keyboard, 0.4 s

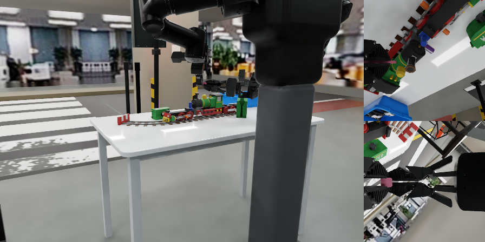R 126 139 1410, -97 -8 25, 23 -69 69, 13. L 90 133 1415, 9 71 69, 21 -69 69, 4. Camera 344, 0 23 97, 100 0 0

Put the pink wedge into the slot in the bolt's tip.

R> d1 x13 L> z13
